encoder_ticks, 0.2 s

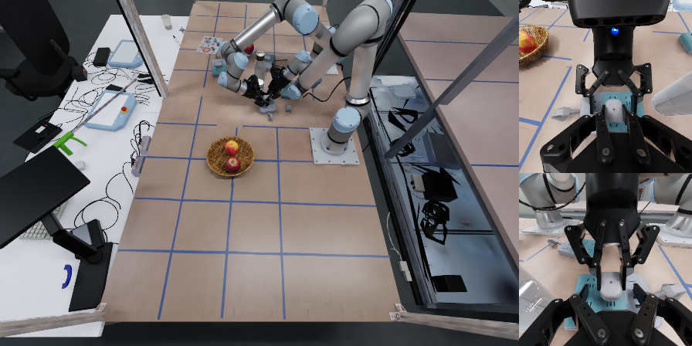R joints 118 -38 64 -61 -75 190, 371 59 40, -81 -15 -57, -18 98 0, 88. L joints -129 -107 -137 1 117 -43, 372 58 63, 58 11 -81, 17 -98 0, 36. Camera 445 1128 1024, -3 -49 -87, -100 -1 4
3394,1614,2776,1355,1199,4214,88,581,835,485,2056,3374,1564,36

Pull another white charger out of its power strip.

3392,1616,2766,1364,1197,4212,88,583,872,492,2010,3371,1560,0
